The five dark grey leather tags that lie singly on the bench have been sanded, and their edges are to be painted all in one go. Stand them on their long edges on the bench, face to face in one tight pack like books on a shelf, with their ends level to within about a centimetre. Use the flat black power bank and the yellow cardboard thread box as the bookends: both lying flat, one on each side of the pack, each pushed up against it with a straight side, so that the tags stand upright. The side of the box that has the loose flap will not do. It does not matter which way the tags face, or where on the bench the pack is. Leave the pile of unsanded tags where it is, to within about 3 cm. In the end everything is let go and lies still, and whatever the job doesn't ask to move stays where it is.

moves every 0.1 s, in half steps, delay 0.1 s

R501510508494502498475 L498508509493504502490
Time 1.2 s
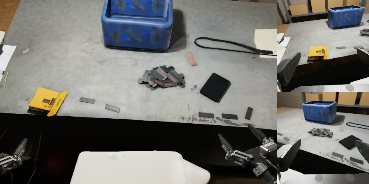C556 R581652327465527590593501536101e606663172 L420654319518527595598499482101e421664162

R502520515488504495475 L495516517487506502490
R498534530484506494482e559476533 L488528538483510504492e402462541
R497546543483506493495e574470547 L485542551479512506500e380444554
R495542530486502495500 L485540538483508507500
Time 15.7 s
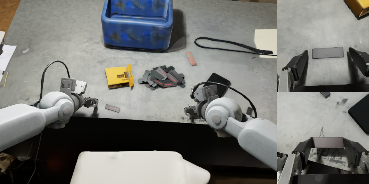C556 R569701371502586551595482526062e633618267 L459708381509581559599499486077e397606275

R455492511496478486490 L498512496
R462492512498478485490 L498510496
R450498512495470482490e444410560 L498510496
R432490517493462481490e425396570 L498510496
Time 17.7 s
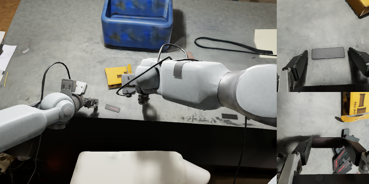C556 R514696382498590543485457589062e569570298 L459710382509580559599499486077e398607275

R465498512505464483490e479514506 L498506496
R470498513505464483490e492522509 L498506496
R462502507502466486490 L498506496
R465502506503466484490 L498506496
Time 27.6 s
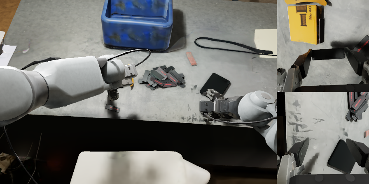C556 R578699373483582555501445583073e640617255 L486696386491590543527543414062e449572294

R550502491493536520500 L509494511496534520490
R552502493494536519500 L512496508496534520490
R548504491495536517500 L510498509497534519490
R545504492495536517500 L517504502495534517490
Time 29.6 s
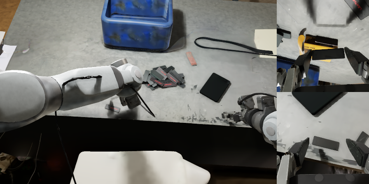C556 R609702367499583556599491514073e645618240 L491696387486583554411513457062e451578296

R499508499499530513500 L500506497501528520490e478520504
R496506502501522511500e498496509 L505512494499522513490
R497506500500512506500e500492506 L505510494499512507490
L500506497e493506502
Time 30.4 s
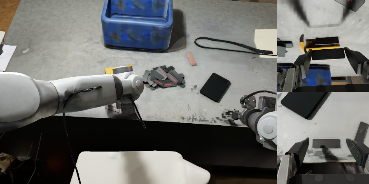C556 R610703367503583556600500494073e645619241 L491697387486581557403501475062e448581296

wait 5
R497516497 L499514501
R496534496 L499526504
R495540493 L499538507e479552508
R497534495 L498542509e474562509
R501522499 L499544507
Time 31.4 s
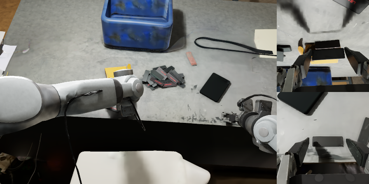C556 R609707367504583556600500493073e645620241 L491702388486580558403500476062e447586297

R500520497 L499536510
R501514499 L498524517e489542504
R499514499 L498522517e485544502
R500508500499500501480 L497518513
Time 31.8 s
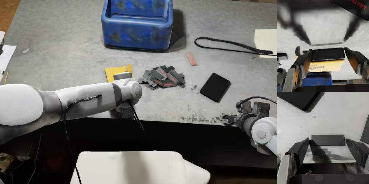C556 R609710367504583556600500493073e644621242 L490710391486581557403500476062e446595298

R501506499499500501480e502488504 L497508513
R504506496497500500485e502486504 L498502511
R504508493499498499491 L501500511e486524498
R504498493499500499491 L503500505501502499514e481526497
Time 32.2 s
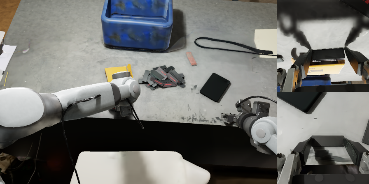C556 R608710367503583556600501494063e644620243 L489711393486581557403500475063e445599299

R504490493497500500491 L501502499498498496513
R503490497 L500500500499500499510
R502484504
R499478507 Le489518498
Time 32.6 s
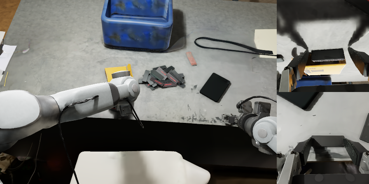C556 R609710366503584554600501494063e645619242 L489711393486581557403501475074e442602298

R499474507 Le484522497
R500474506 L501504496
R500474506
R500476506
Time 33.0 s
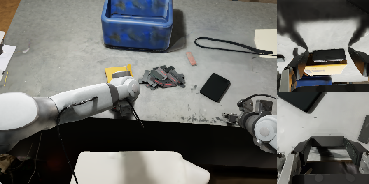C556 R609707366503584554600501494063e645618242 L490711393487581557403501475074e441604298

R500482506e501482501
R499488504e503484503 Le489516498
R499492504 Le491514498
R499492504 L501502496
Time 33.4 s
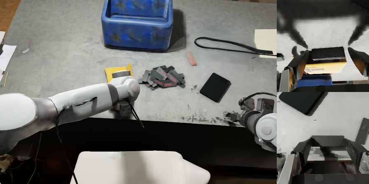C556 R609705366503584555600501494063e645616242 L489711393486581557403501476074e441605298

R499492504 L500498500
R499494504 L497498503
R500496503 L497498503
hold
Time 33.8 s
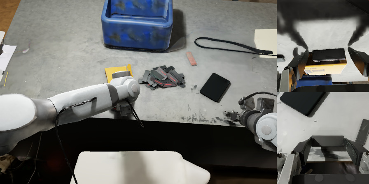C556 R609705367503583555600501494063e645616242 L490711393487581557403501476074e440606298

hold
hold
hold
R499496501501492496490 L501492493
R497492503499482492490 L503484487
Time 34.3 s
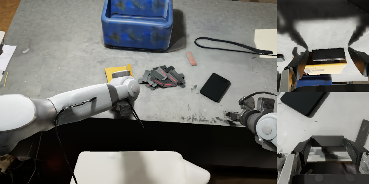C556 R609704367502583555600500495063e645616242 L489711393486581557403501476074e439606298

R492492506501472487490 L503474481501494490500
R489490512500466484490 L500468479500490482500
R484492512499466483490 L483470474498484475500e428506479
R477488520502466483490 L477472472497480470500e418512472
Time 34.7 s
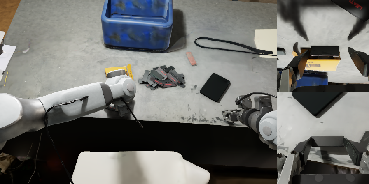C556 R607702368499583556598491516063e645615242 L488706389490582556405509470074e433604296

R466490521502464483490 L470482468495478466500
R464492519502464483490 L465484467495478466500
R460492521502464483490e492486530 L460486470495476469500
R460492518502464483490e491484532 L461488471494476471500
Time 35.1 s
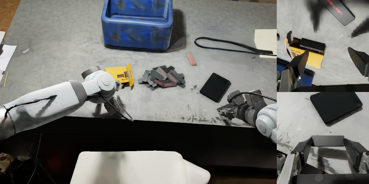C556 R600701371494583556589478541063e644615246 L481702384499585553416528454074e417606289

R457490518502464483490 L467490474491476471500
R454492518502464483490 L465490477491474471500
R450494520505464483490 L468488479491474474500
R450494520505466483490 L470492479491472474500
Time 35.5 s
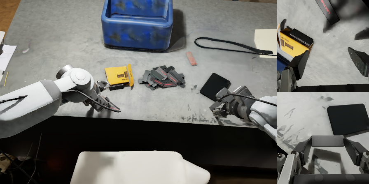C556 R591699375490583555571467562063e642613252 L473700379508587548433540438074e405608282

R449494516505466483490 L473492482490472475500
R446492516506464481490 L473494482490472475500
R444496515506464481490e481480539 L475494486491470476500e473524470
R441498515505464483490e479480542 L478496486490468478500e476526473
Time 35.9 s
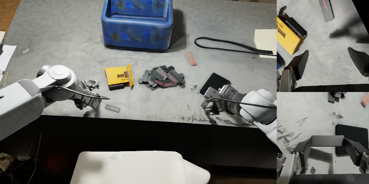C556 R581698377487582555549457576063e639611259 L467698376514589544455545423074e398610276

R443496513504464480490 L484496485490468478500
R444496515507466480490 L484494488492470479500
R437496514507466480490 L484496488492470479500
R438500512506466481490 L485498490492468479500
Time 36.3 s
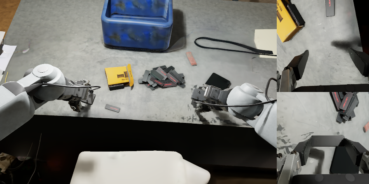C556 R569698380484582555521448583063e634608267 L463697373518589541481544412074e394614271

R436498512507466480490 L488498492494468479500
R441500512507466480490 L490498494494468479500
R434500511507464480490 L491498492493466481500
R438500512509466478490 L493498493493466481500
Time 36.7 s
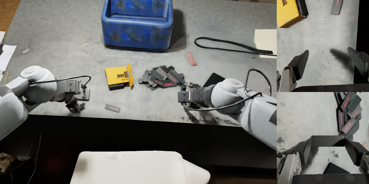C556 R557698382482582555493443582063e629606274 L460697372521589541509540409074e391618267

R437500511509468478490 L495498493494468479500
R435502510507468480490 L494500495494468479500
R437502511509466478490e463500536 L496500496496468480500
R440502511509466478490e462502533 L498500496496468480500
